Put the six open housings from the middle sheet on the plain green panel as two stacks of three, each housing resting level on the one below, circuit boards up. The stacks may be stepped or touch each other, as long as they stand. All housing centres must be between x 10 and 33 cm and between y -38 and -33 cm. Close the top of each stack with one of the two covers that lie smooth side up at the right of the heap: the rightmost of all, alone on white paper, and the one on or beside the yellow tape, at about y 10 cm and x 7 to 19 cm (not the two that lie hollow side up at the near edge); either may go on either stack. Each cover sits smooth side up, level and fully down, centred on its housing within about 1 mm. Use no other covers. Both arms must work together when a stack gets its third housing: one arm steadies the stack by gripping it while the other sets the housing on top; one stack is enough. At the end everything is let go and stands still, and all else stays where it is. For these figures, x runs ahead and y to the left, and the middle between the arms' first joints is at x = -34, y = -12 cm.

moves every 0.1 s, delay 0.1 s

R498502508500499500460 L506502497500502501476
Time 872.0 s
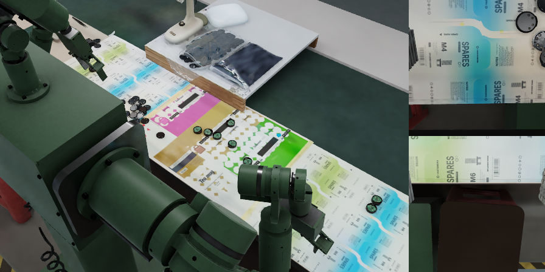C549 R563733367519596522577499437087e538720328 L408731523519596522577499436086e369715483

R495503516501498500460 L512505493500504501477
R490507533502496499462 L524511485498513503483
R486510548502494499481e505497498 L535516478497520506500
R483512554502492499500e508496500 L542517474497527509505
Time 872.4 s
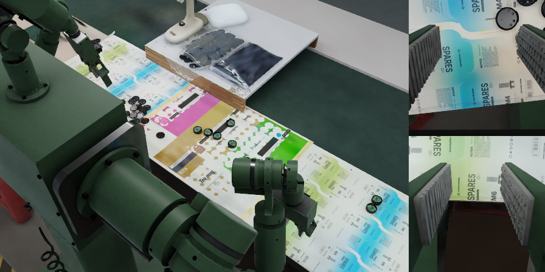C549 R560735379519595525580500441035e536720329 L417735518518597517566501425058e371715483

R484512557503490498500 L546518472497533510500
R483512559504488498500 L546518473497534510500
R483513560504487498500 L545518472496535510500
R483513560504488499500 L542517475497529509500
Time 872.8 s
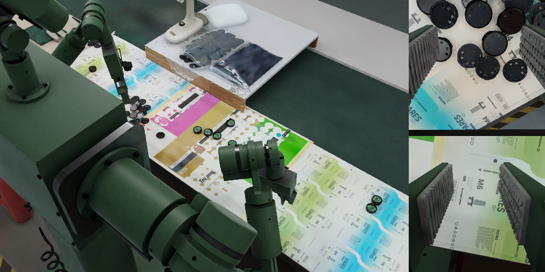C549 R553741406516593534589501455035e538718331 L437744506509600505521503402060e380710485

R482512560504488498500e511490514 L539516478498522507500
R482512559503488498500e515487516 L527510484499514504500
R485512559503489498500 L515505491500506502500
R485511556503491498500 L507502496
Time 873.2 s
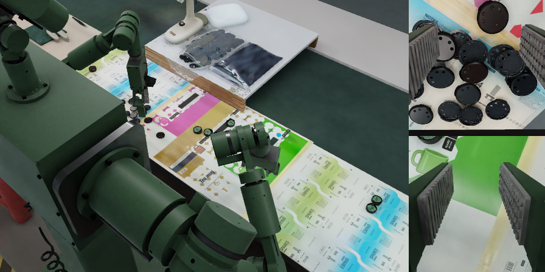C549 R545746433512590542596501472035e540715339 L451749498500600500492500400060e390703487

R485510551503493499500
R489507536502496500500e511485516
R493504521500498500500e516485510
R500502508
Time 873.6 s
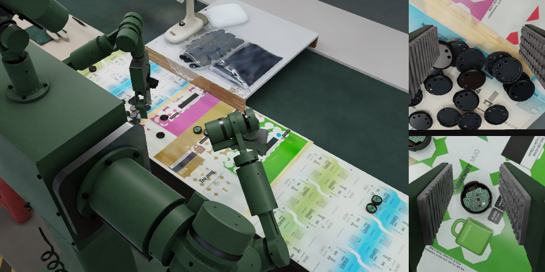C549 R539750452508588546598501481035e541710347 L452750497500600500491500400060e391703486

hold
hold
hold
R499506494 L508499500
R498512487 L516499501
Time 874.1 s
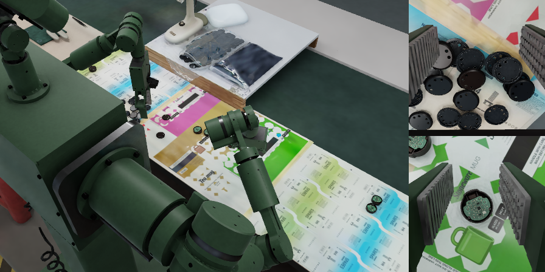C549 R538751453509588546598500481035e543709348 L453750497500600500491500400060e392702486

R499515490 L531497502
R499515497e509499489 L543496502
R500508499500500500488e513495494 L533496502
R502502499500500499488 L521496501
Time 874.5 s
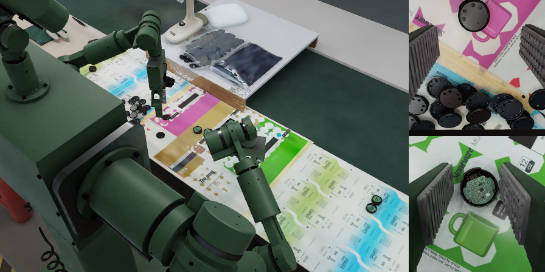C549 R538756450508588546598500481034e544710343 L467749498500600500491500400060e400695486

R500500500500500500491 L510498501
R500500500500500500495 L502499500
R500500500500500500495
R500500500500500500495
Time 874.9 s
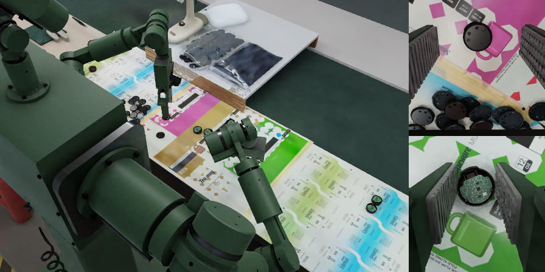C549 R538756450509588546598500481029e546710343 L471748498500600500491500400060e404691486

R500500500500499500505 L497508501499500500474
L495515501499500500474
L495520501500500500481
L496523501
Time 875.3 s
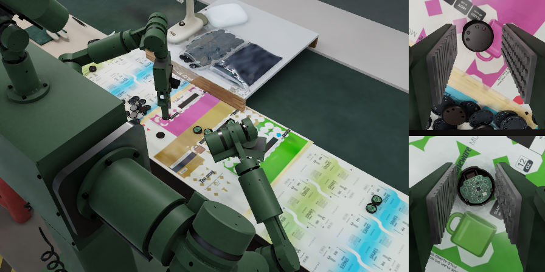C549 R538756450508588546598500482029e546710343 L470752499500600500491500400031e402693485

L497515500500500501505
L498506500
L500502500
hold
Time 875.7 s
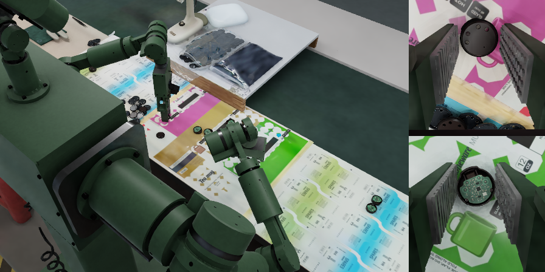C549 R538756450508588546598500482029e546710343 L469758499500600500491500400032e400696485

hold
hold
L500501500
hold
hold
hold
hold
hold
L500501500
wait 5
R501492499 L499500500500500500491
R501483498 L499500500500500500491
R512485478 L500501500500500500493
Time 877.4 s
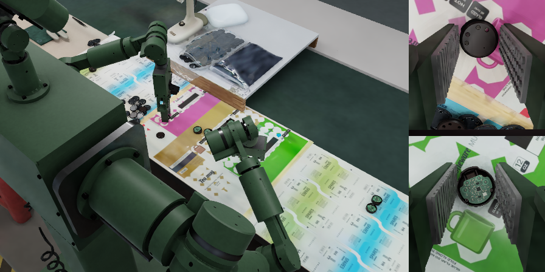C549 R538754449508589546598500482029e547709342 L469758499500600500490500400029e400696485

R523490459
R522504461e520501458
R518514468e517499458
R511515481 L500492499500500500506
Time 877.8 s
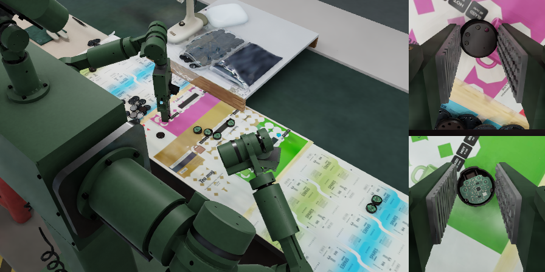C549 R546752435508588546598500482029e553709331 L469758498500600500490500400028e400696485

R502512495 L500484499
R500506499500500500514 L505487477499500496500
R500502499500500500509e509494496 L509492455499500494500
R500501500500500500506e511492497 L510498444499500492500
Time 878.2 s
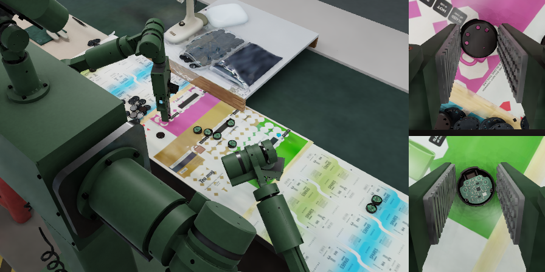C549 R548756432508588546598500482034e554710325 L470753492503600499490500400028e400698482

L511501439499500490500
L510502436498500491500
L510502437498500491500
L508505449499501494500
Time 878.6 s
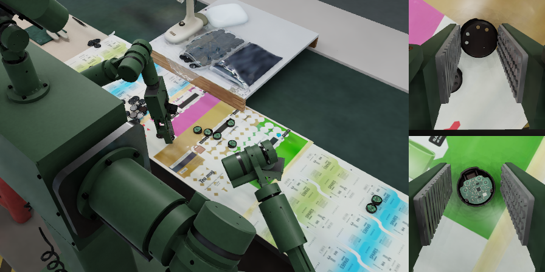C549 R548756432508588546598500482037e557708325 L475753465518598498491500400028e399708469

Re508494498 L505508461
Re509493498 L503509479e499508477
L501509494e496508482
L499505499500499499514
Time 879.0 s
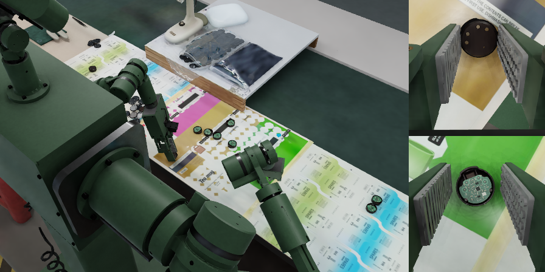C549 R548756432508588546598500482037e558707324 L478756452521598498490500401028e398712460

L499502500500500499511
L500501500500500500508
Le501501494
Le501501495
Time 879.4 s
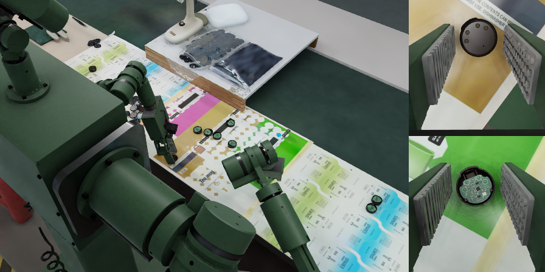C549 R548756432508588546598500482037e558706324 L477757452522598498490500400037e397713458

hold
hold
hold
hold
hold
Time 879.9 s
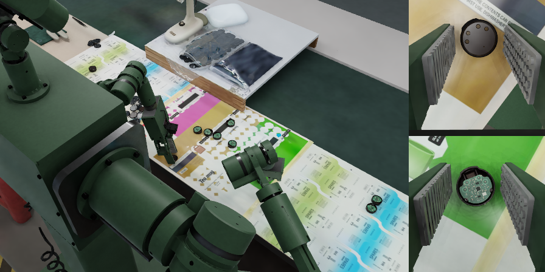C549 R548756432508588546598500482037e559706324 L478757452522598498490500400037e397713457

hold
R499492501 L499492501500500500525
R499484503 L499485502500500500525
R488486523 L493484521500500505519
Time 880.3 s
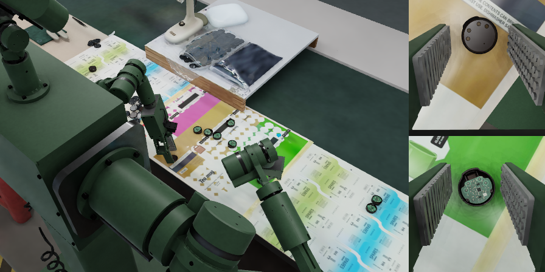C549 R548754432508588546598500482037e558705327 L477755452521598498490500400050e398712458

R477490541 L486484540501500510505
R470493550 L485487547502500512500
R468497554 L483492549502500513500
R470498552 L489495535501499508500
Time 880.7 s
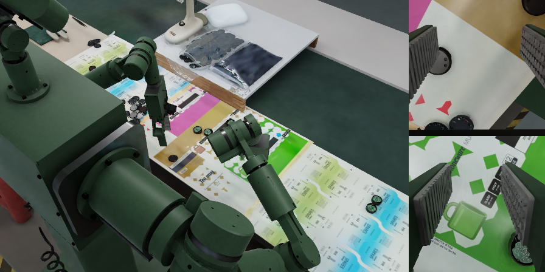C549 R537751450508588546598500482037e554702344 L470749469505600499490500401061e404705465

R473498548 L494496521501499503500
R481498533 L497498510
R489499519e484498516
R495499509e489502507
